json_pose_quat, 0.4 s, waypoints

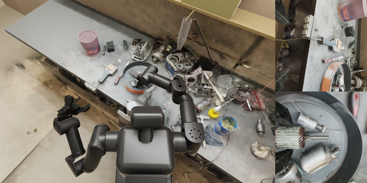R 604 34 35, 43 15 -89, 75 -60 27, 54. L 379 448 142, 76 -30 -58, -37 -93 -2, 95. Camera -191 18 1293, 49 2 -87, 1 -100 -2
{"right": {"position": [0.604, 0.034, 0.035], "rotation": [0.034, 0.864, 0.444, 0.233], "gripper": 0.054}, "left": {"position": [0.379, 0.448, 0.142], "rotation": [0.080, 0.872, -0.173, 0.451], "gripper": 0.095}}

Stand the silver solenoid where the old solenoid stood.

{"right": {"position": [0.606, 0.032, 0.033], "rotation": [0.035, 0.864, 0.441, 0.238], "gripper": 0.066}}
